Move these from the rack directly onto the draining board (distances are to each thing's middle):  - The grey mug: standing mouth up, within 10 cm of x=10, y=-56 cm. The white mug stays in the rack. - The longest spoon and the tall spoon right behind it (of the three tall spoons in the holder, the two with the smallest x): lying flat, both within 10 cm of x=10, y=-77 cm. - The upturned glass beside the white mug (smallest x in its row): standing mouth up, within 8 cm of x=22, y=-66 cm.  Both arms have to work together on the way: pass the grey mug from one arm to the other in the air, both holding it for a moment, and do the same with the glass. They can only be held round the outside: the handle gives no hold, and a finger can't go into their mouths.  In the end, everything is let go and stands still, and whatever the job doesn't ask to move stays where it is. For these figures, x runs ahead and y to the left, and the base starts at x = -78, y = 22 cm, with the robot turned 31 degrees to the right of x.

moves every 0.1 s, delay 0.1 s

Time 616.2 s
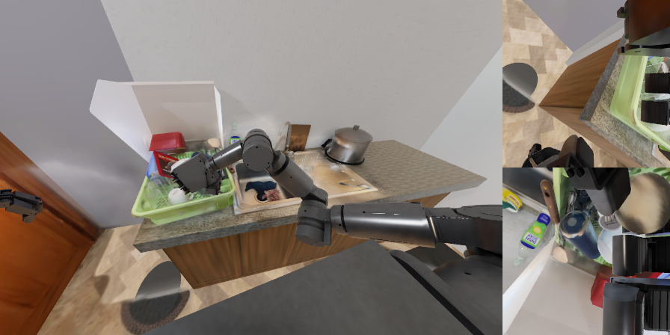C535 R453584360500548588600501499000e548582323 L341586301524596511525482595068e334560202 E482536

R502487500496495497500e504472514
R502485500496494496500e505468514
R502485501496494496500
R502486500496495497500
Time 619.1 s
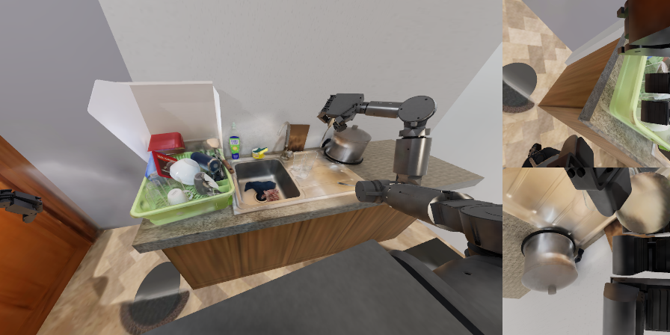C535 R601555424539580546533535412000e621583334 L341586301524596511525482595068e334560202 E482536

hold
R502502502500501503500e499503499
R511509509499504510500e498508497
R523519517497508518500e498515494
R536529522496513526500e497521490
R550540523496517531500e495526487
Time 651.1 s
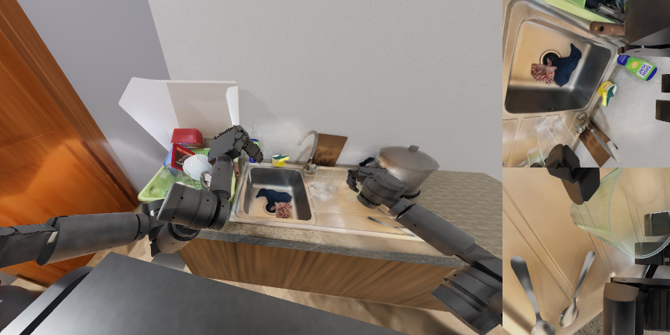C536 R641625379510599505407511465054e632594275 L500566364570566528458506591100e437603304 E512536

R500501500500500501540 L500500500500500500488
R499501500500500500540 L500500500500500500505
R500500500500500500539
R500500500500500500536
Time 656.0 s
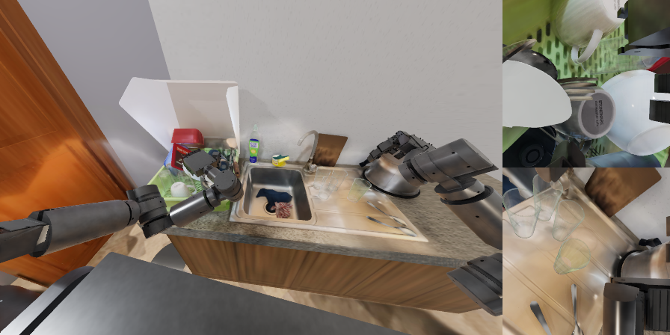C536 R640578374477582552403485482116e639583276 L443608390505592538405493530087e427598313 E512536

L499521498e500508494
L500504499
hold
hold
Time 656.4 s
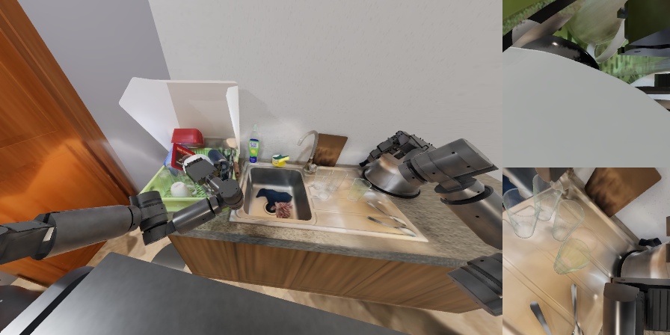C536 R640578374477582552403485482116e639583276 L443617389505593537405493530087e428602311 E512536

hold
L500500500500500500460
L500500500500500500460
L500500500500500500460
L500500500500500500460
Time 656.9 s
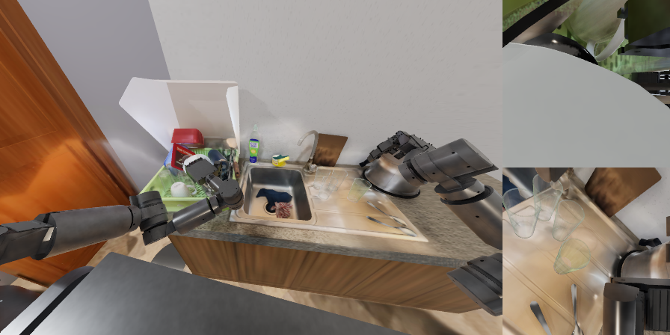C536 R640578374477582552403485482116e639583276 L443616389505593537405493530053e428602311 E512536

L500500500500500500460
hold
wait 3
L497497498498494501490
L494493495495489501490
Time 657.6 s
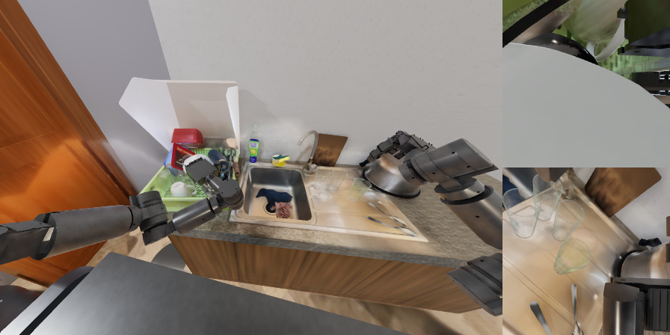C536 R640578373477582552403485482116e639583276 L443616389505593537405493529053e429601311 E512536

L494490494494488501490
L494489494495488501490
L496492496497492501460
L497491497499495499463
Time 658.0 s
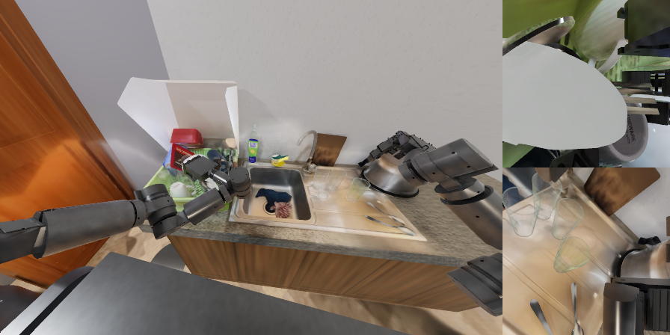C536 R640578374477582552403485482116e639583276 L441613387498595530401494513036e438593312 E512536

L495488497500495497482
L495488497500495496500
L496488497500496497500
L500500500500500500500
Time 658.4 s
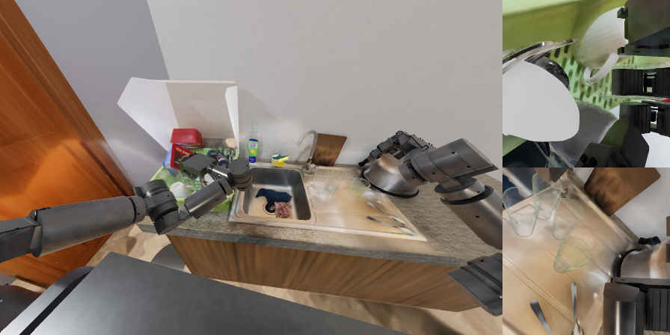C536 R640578374477582552403485482116e639583276 L438608385499596529400497506000e439590313 E512536

L500500500500500500500
L499497499
hold
hold
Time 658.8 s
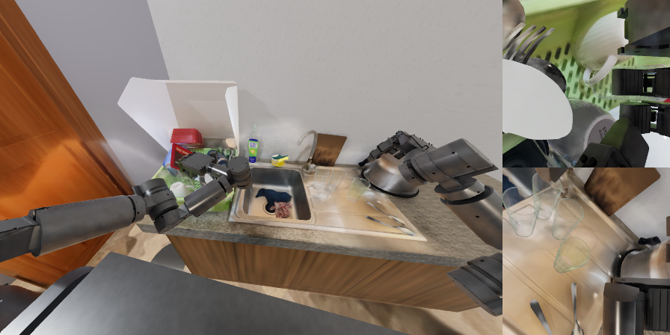C536 R640578374477582552403485482117e639583276 L438608385499596529400498505000e439589313 E512536

hold
hold
hold
L500500500500500500540
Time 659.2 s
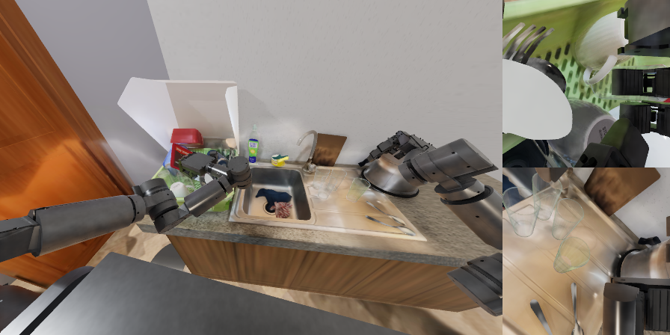C536 R640578374477582552403485482117e639583276 L438608385499596529400498505000e439589313 E512536

L500500500500500500540
L500500500500500500540
L500500500500500500540
L500500500500500500534
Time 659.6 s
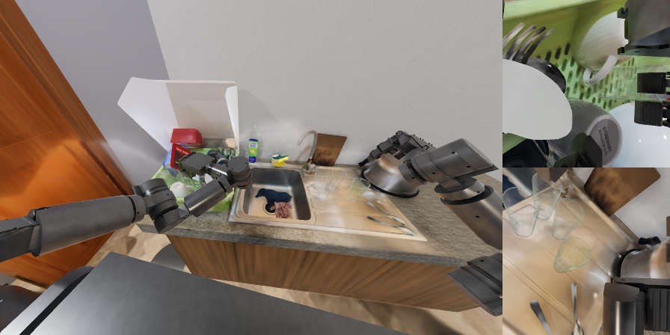C536 R640578374477582552403485482117e639583276 L438608385499596529400498505060e439589313 E512536

L500500500500500500517
L500500500500500500505
hold
hold
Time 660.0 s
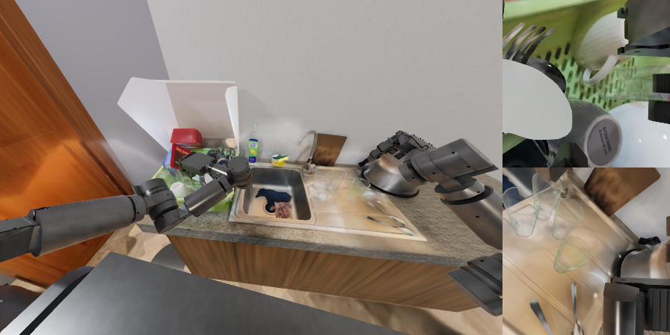C536 R640578374477582552403485482117e639583276 L438608385499596529400498505084e439589313 E512536

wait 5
L500499501501501500500e497502501
L502494506503505500500e490507502
L505490509504510501500e482512503
L507489509505514502500e476514504
L508489506505515502500e474515503
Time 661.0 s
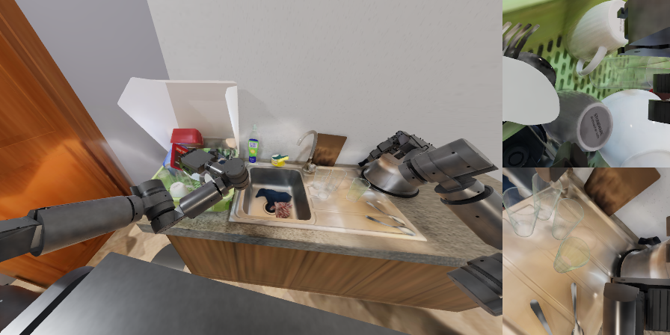C536 R640578374477582552403485482117e639583276 L440603388502594534401496515085e435592314 E512536

L507492502504513502500e478512502
L505496500503508501500e486507501
L502498499501503500500e495503500
hold
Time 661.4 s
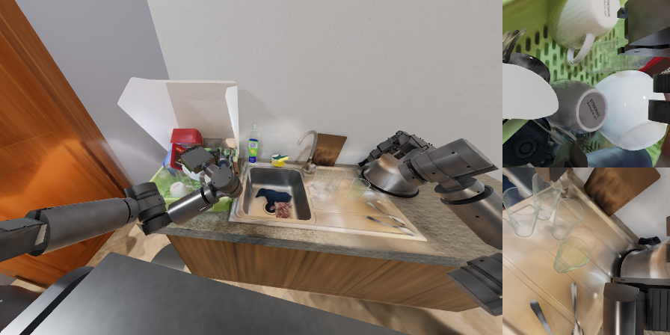C536 R640578374477582552403485482117e639583276 L442600389506592539405493530085e427596315 E512536

hold
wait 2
L500500500500500500511
L500500500500500500511
L500500500500500500505
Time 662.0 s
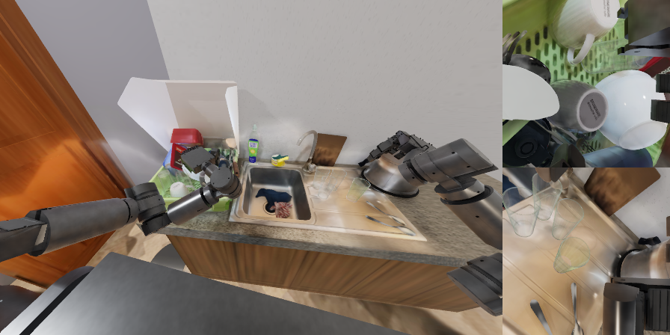C536 R640578374477582552403485482117e639583276 L443600389506592539405493530092e426596315 E512536

hold
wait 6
L500501500499499501500e504498500
L501503501496496502500e512494499
L502504500494493502500e521489498
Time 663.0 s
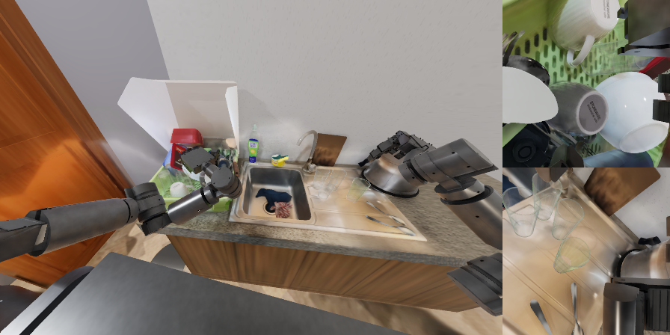C536 R640578374477582552403485482117e639583276 L442601389504593537404492529094e428596315 E512536

L503505497492492503500e525487496
L504506495492493503500e523488496
L504504496495496502500e515491497
L502501498e506497499
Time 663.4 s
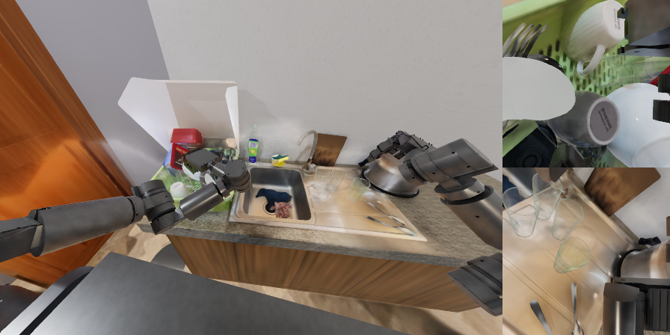C536 R640578374477582552403485482117e639583276 L443604388497596526402491520095e436591314 E512536

hold
hold
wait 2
L500508501e500502498
L500522503e501507495
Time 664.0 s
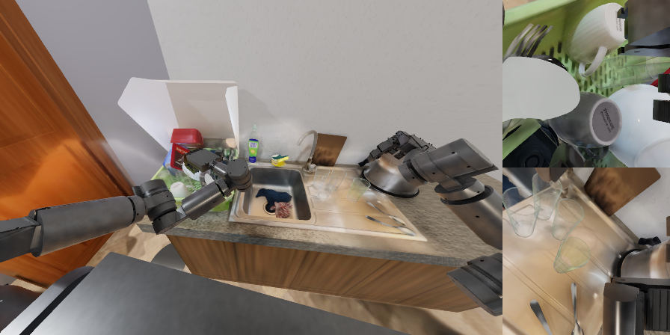C536 R640578374477582552403485482117e639583276 L443605388496597526402491519095e438591313 E512536

L500524502e502508495
L500512500e500505497
L500503500
hold
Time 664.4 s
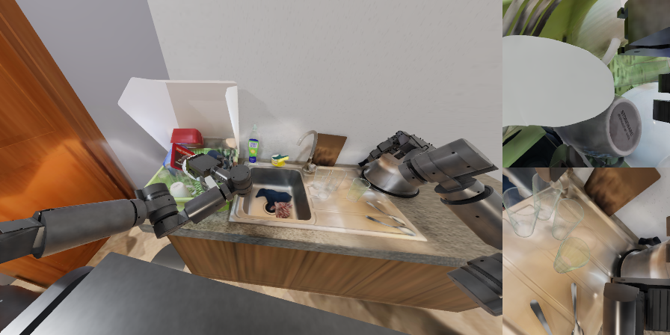C536 R640578374477582552403485482117e639583276 L443612388496597525402491519095e439593311 E512536

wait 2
L500507501501500499500e500503499
L500520503e502505496
L500522502e504504495
L500511500e501503497
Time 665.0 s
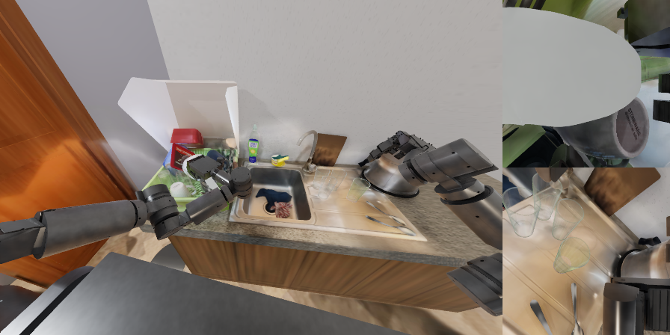C536 R640578374477582552403485482117e639583276 L443616389497596527402491519095e439593311 E512536

L500503500
hold
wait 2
L500500500500500500493
L499500501500500500493
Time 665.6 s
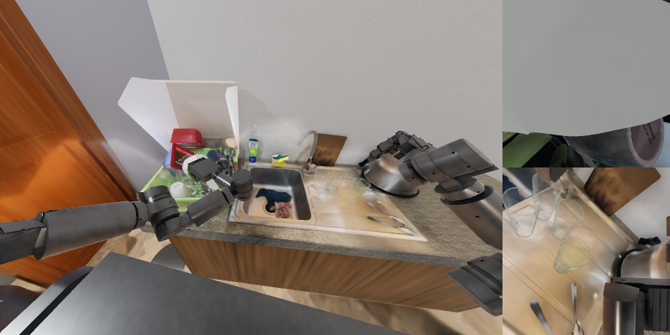C536 R640578374477582552403485482117e639583276 L443618389497596526402492519091e440594310 E512536

L498500502500500500493
L498500501500500500491
L498500501500500500505
L499500501500500500460
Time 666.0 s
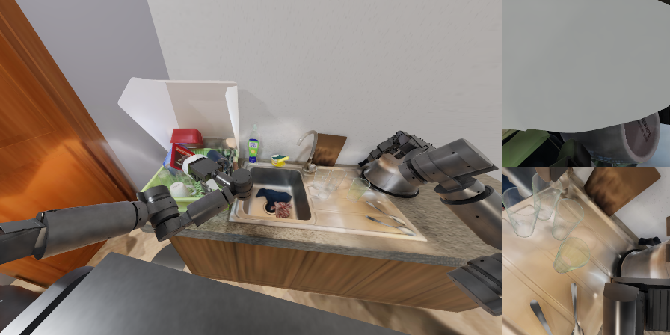C536 R640578374477582552403485482117e639583276 L443618390497596527402492519077e440594310 E512536

L499500501500500500460
L500500500500500500460
L500500500500500500460
L500500500500500500460
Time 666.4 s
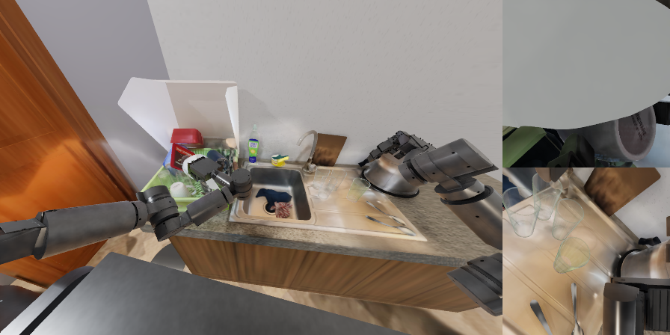C536 R640578374477582552403485482117e639583276 L443617390497596528402492520060e439594310 E512536

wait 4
L498497499
L495494498499499500490
L494493496498498501490
L494493495497497501490
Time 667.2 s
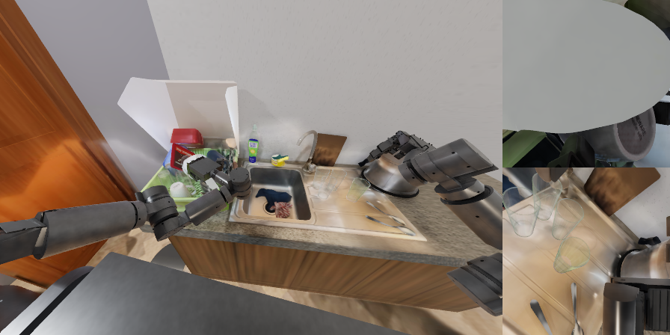C536 R640578373477582552403485482117e639583276 L443617389498597526402493519060e438594311 E512536

L496496496498498501490
L498499498
hold
hold
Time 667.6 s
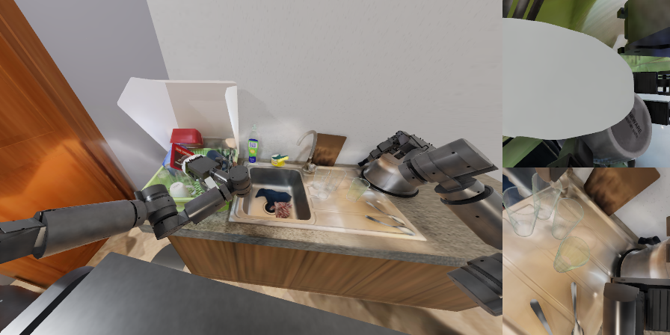C536 R640578374477582552403485482117e639583276 L441615388497597524402493517060e438594311 E512536

hold
L500501501
L501502501500501500490
L502502501
L502502502501501500490
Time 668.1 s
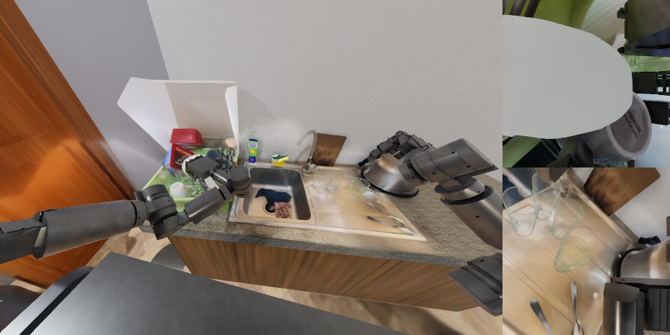C536 R640578374477582552403485482117e639583276 L441615389496597525402492518060e438594311 E512536

L501502501
L501502501
L502501501501501499490
L501502500
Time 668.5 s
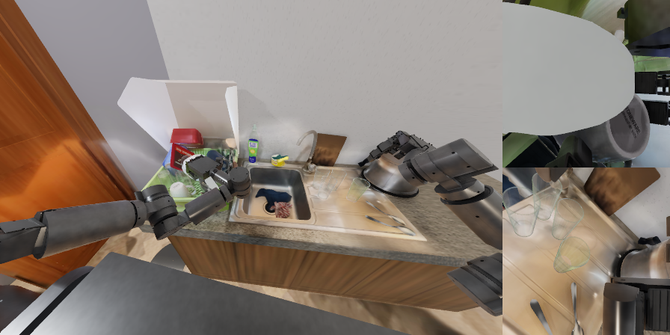C536 R640578374477582552403485482117e639583276 L442615390496596526402491519059e438594311 E512536

L501503501500500500460
L501503501500500500460
L501503500500501500460
L501503500
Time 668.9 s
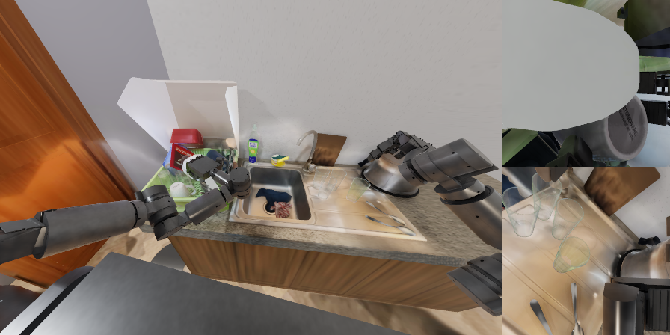C536 R640578374477582552403485482117e639583276 L442615390497596528402491519058e438594311 E512536

L502503500
L502503500
L501503500
L501503499
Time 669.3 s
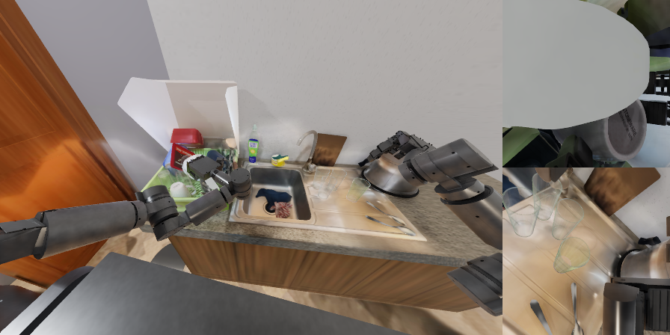C536 R640578374477582552403485482117e639583276 L442616390497596529402491519058e439594311 E512536

L500502499
L500502499
L501503500
L501503500
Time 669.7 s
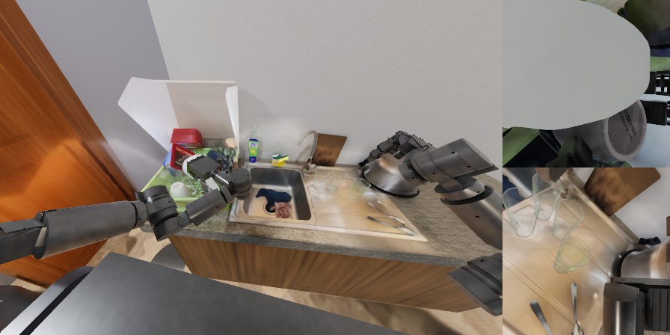C536 R640578374477582552403485482117e639583276 L443616390497596529402491519058e439594311 E512536

L500502499
L500502499
L500503499
L500503499
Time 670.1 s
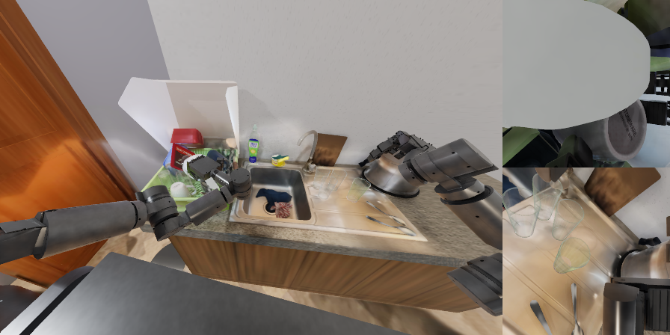C536 R640578374477582552403485482117e639583276 L443616390497596529402491520058e439594311 E512536

L501502499
L501502499
L500503499
L500503499
L500502499499500500534
L500502499499500500534
L500502500500500499534
hold
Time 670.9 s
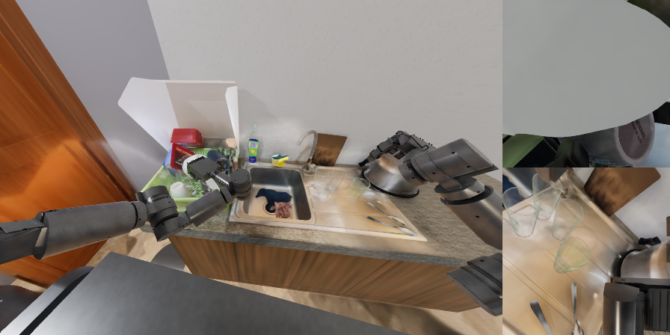C536 R640578374477582552403485482117e639583276 L443617390497596527402491520078e439594310 E512536

hold
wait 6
L501500499500500500508
L501501498500500500508
L501501498
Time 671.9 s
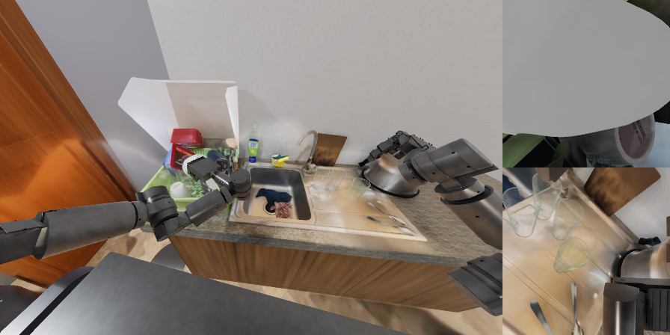C536 R640578374477582552403485482117e639583276 L443617390497596527402492520085e439594310 E512536

L501501498
hold
L501501499500500500508
L501501499500500500508
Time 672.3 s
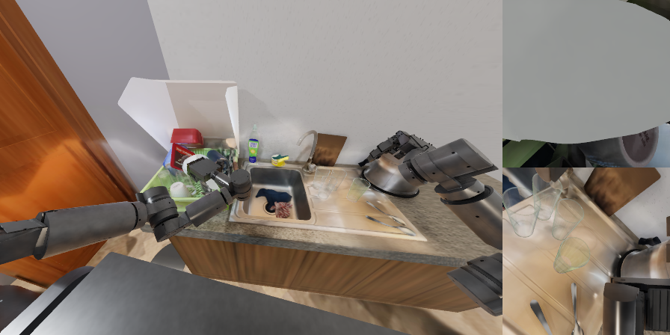C536 R640578374477582552403485482117e639583276 L443618389497596527402492519088e439595310 E512536

L501502498
L501502498
L501502499
hold
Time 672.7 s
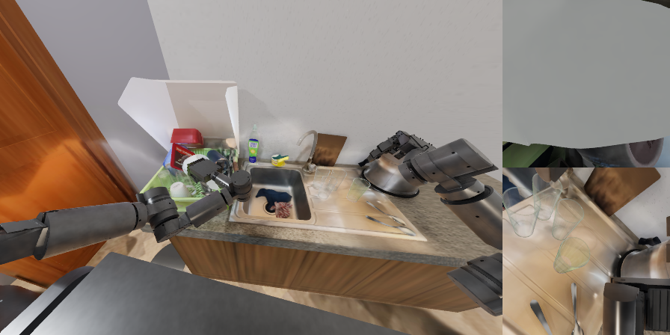C536 R640578374477582552403485482117e639583276 L443619389497596527402492519093e439595310 E512536

hold
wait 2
L499500500500500501495
L499501501500500500495
L499501501
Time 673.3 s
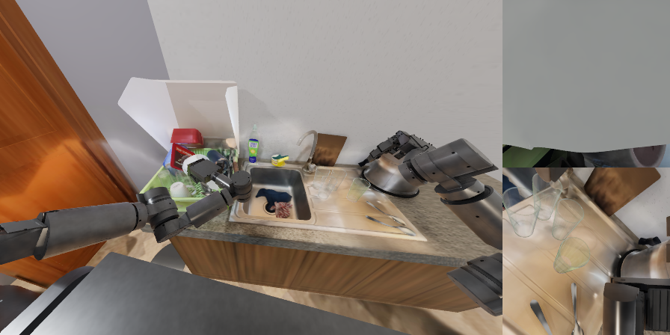C536 R640578374477582552403485482117e639583276 L443619388497596527402492519089e439595310 E512536

L499501501499500500491
L498501501499500501490
L498501501500500501505
L499501500500500500460
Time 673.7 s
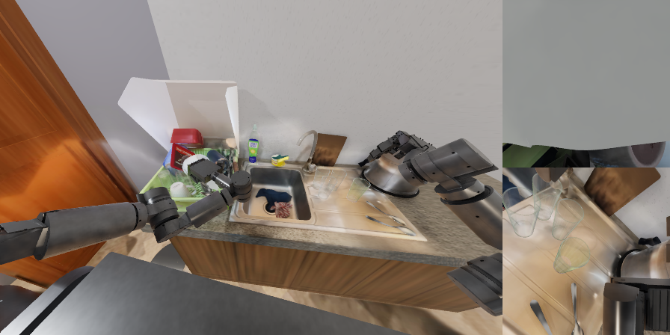C536 R640578374477582552403485482117e639583276 L443619389497596527402492519077e439595310 E512536

L500500500500500500460
L500500500500500500460
L500500500500500500460
L499500500500500500460
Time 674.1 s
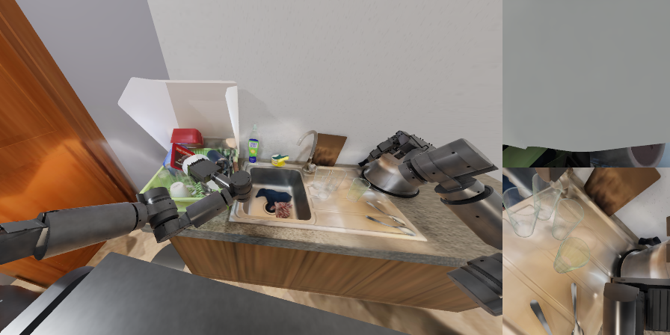C536 R640578374477582552403485482117e639583276 L443619389497596527402492519066e439595310 E512536

hold
hold
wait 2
L500497500
L499495500
